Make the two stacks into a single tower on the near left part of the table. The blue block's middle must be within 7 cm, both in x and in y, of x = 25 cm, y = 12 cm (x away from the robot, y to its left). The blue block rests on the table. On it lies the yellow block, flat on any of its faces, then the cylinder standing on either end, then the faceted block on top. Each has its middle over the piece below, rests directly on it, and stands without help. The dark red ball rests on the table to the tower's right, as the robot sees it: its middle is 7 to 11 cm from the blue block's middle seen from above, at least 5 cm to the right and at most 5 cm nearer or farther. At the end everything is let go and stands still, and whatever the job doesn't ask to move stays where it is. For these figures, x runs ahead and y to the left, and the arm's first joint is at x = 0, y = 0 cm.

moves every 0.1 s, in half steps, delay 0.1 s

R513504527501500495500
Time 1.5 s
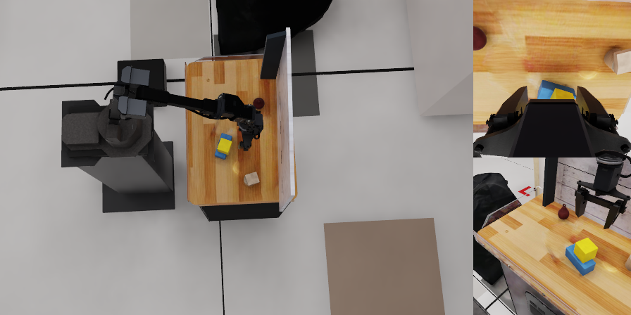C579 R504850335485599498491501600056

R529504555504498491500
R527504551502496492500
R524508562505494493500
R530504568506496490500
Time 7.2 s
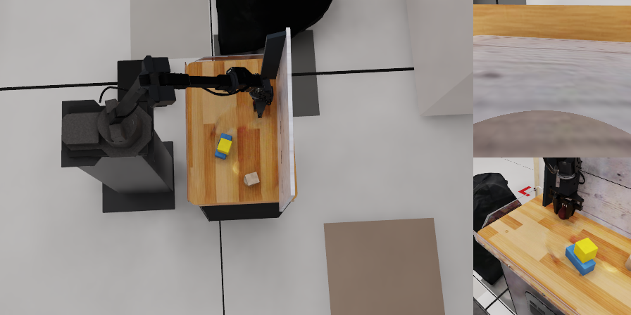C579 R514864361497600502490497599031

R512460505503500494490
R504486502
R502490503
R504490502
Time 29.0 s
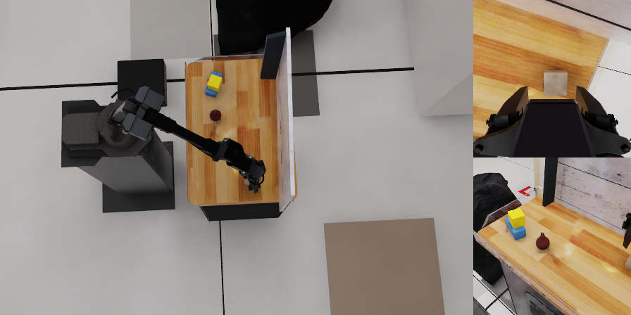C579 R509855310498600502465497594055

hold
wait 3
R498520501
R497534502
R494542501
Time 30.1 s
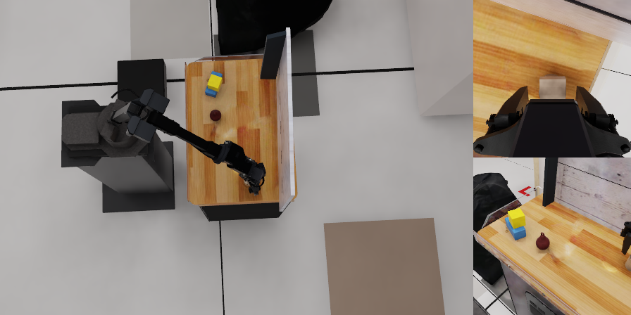C579 R509861309499600502466498594055

R496524500
R496522500
R497522502
R497522502
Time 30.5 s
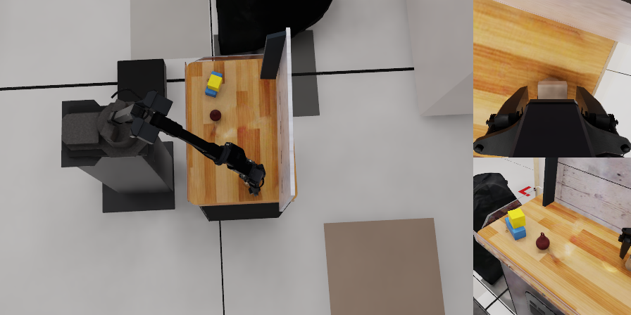C579 R509864309498600502466498594055

R495518503
R497512502
R497506502
R497506502
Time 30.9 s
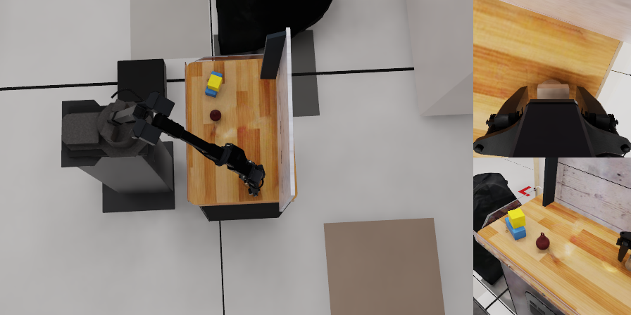C579 R509866309498600502466498594055

R498504501
R498504501
R498504501
hold
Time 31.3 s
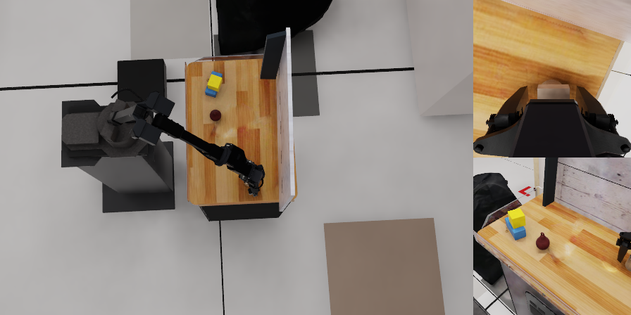C579 R509866309498600502466498594055

hold
hold
R500500500500500500460
R500500500500500500460
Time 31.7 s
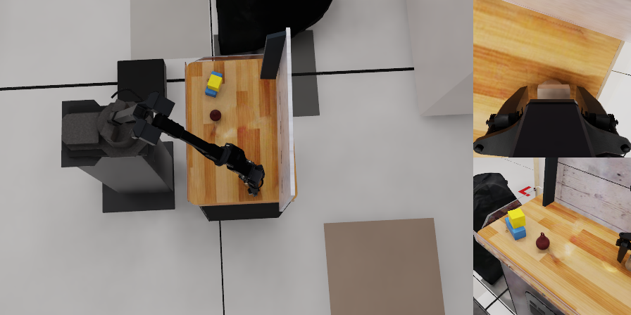C579 R508867309498600502466498594049

R500500500500500500460
R500500500500500500471
R500500500500500500471
R498500501500500500471
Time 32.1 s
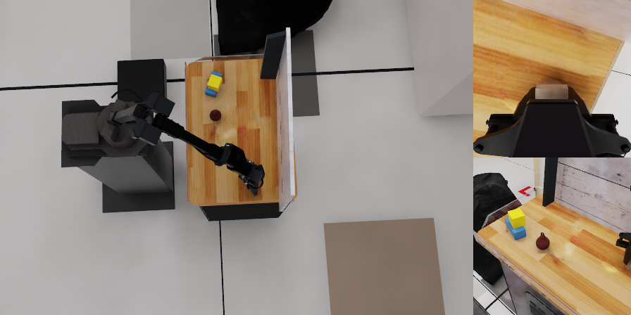C579 R508867309498600502466498594030

R503470498
R509438495498502497490
R507426496
R510416497499500494490
R507444496
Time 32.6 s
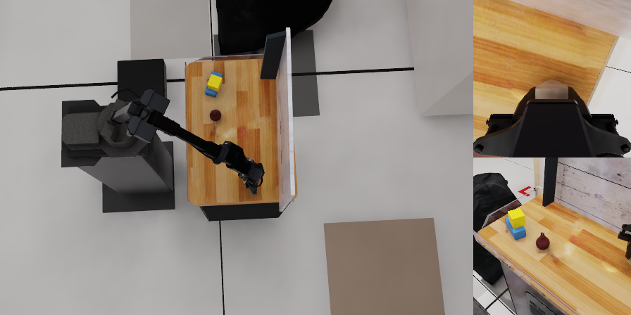C579 R508860309497600503466496594030

R505472497
R503488498
R504488500
R504488500
R504488500
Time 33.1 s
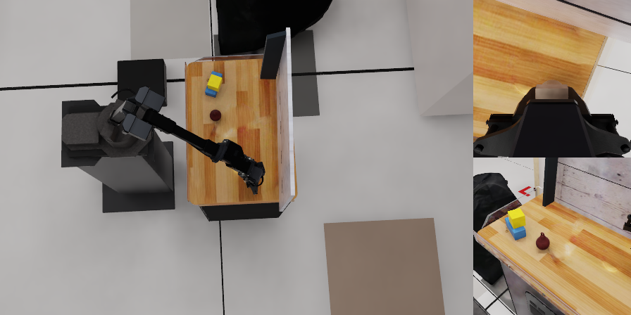C579 R508856309498600502466497594030

R503492498
R502494499
hold
hold
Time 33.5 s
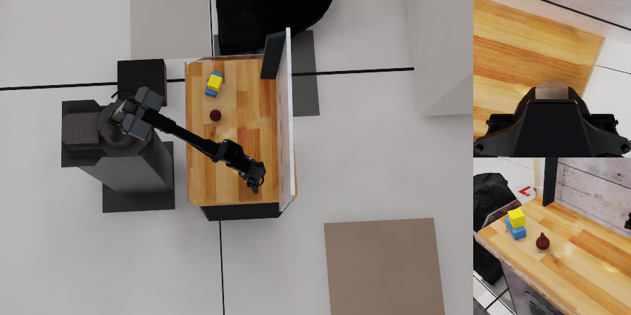C579 R508855309498600502466497594030

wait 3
R491500528
R482500557
R482498557500496500490
R481500568498492501490
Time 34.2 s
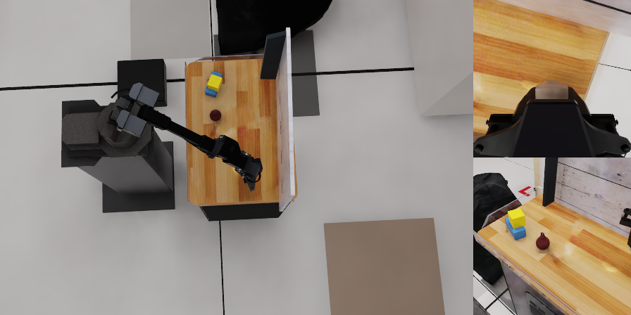C579 R506853312499600503469497595030

R477496573
R475494577498494501490
R476492578497492499490
R474494579497494499490
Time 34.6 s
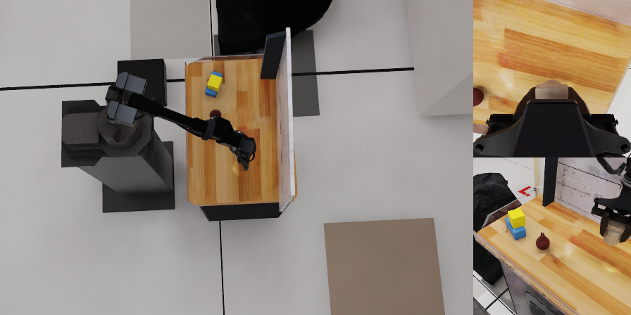C579 R502851325498600503469496595030

R475494581497492499490
R472494580497492499490
R469496580498492501490
R468496578497492502490
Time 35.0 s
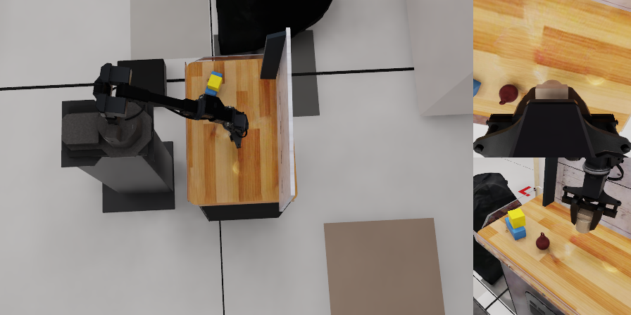C579 R497849339498600503470496595030

R479498551497492502490
R477498552498492501490
R472498564
R469496575498492501490
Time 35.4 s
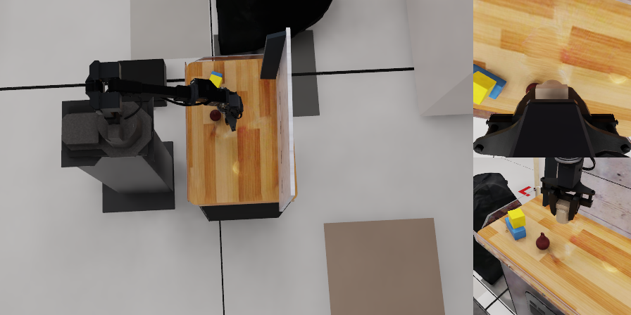C579 R494848350499600503470497595030

R469494580498490501490
R471492579497492499490
R474492575497492499490
R479498549497490502490
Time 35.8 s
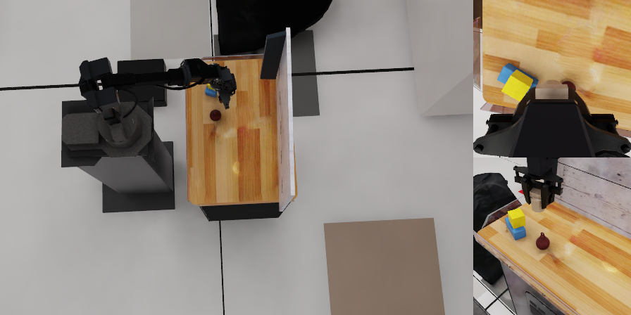C579 R490846364500600504470496595030

R481510539497492502490
R478520533497496502490
R479522535497494502490
R481522532497494502490
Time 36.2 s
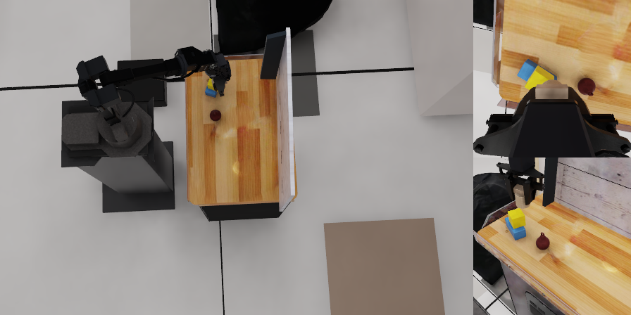C579 R487845371499600504469496595030

R487520521497494502490
R490524510497494502490
R492524507
R493528504
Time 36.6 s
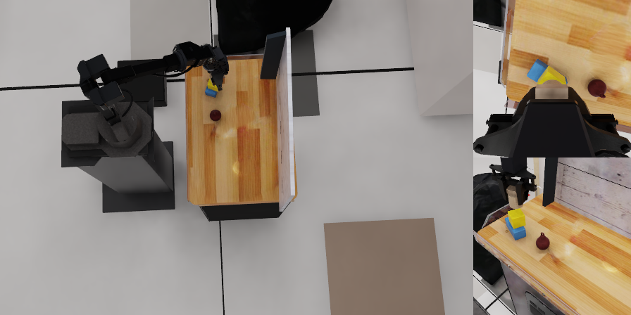C579 R485847374499600504467496594030

R493528504
R492528502
R490526503
R492520502
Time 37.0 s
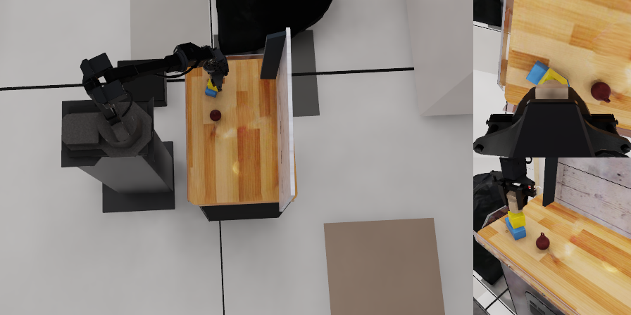C579 R485851375499600504468496594030

R494514501
R494512501
R494512501
R494512501
R494512501
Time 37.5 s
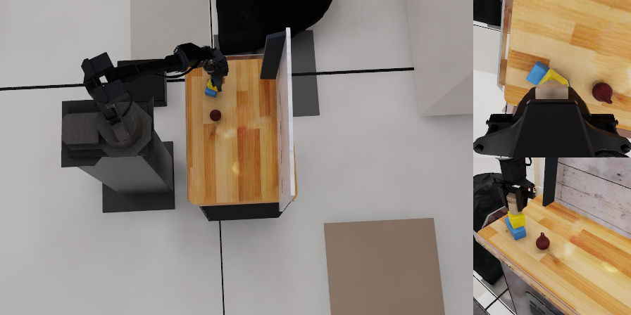C579 R485852375499600503467496594030

R496508500
R498504501
hold
hold
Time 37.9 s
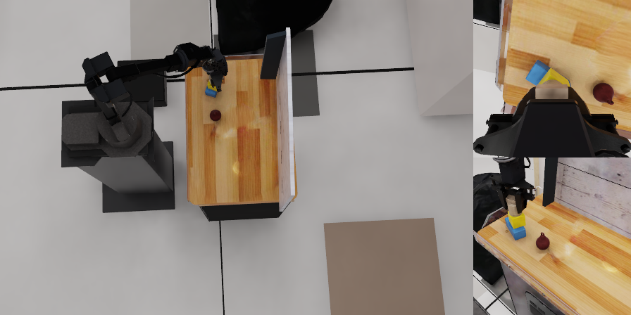C579 R485852375499600502466497594030

R498502501500500500527
R498500501500500500527
R499502498498500501523
R502498499500500500505
hold
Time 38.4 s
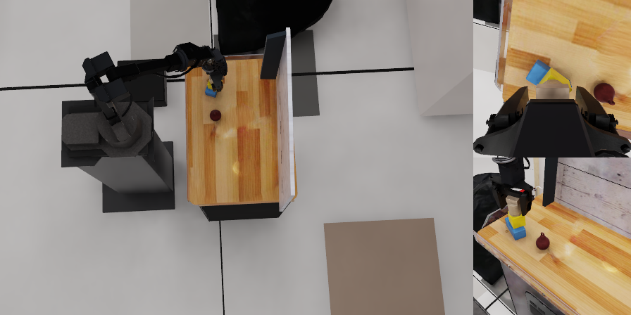C579 R484853375498600502466497594055

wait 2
R504452500502502499500
R506408499503502498500
R508384502506500494500
R510378501505500493500
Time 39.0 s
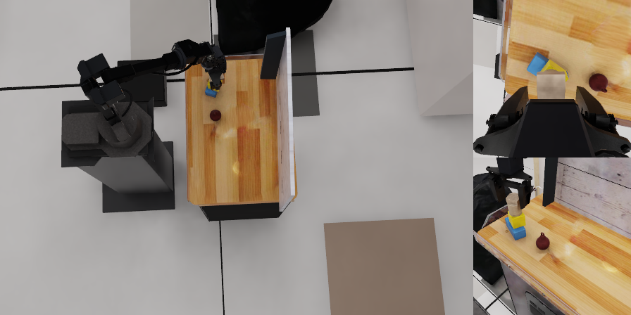C579 R484845374496600501467498594055

R505426501504500495500
R504470502
R500492500
R500494500
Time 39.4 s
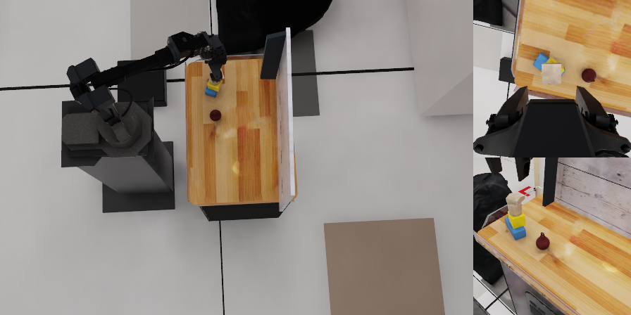C579 R485833375499600502467498594055

R500494500
R500494500
R502496499
R502496499
R502496499
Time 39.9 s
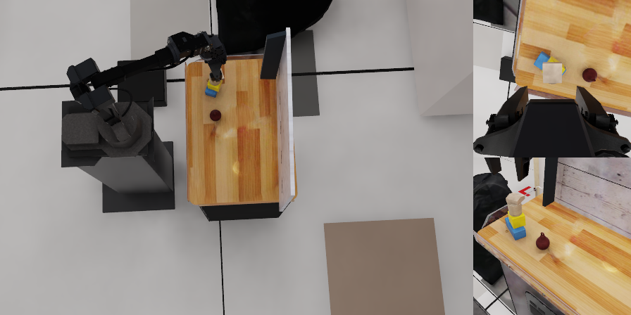C579 R484833375499600502466497594055

hold
hold
hold
hold
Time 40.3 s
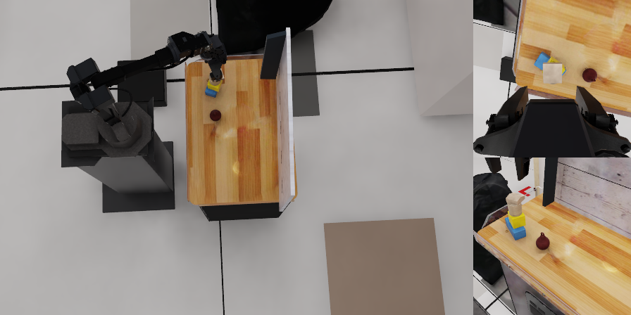C579 R485832375499600503466497594055

hold
hold
hold
hold
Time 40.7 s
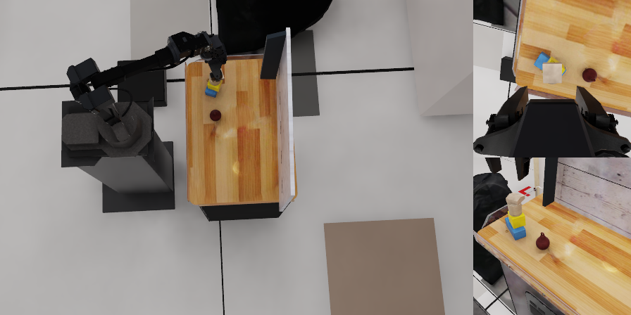C579 R485832375499600503467497594055

hold
hold
hold
hold
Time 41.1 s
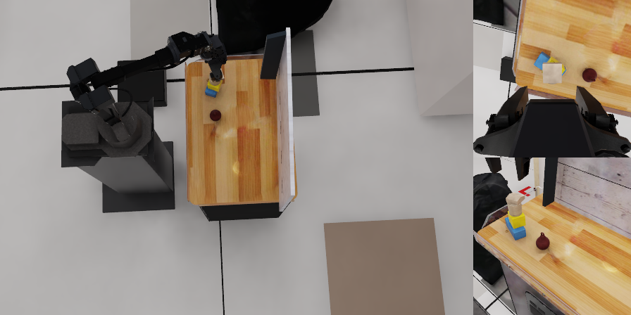C579 R485832375499600503467497594055

done
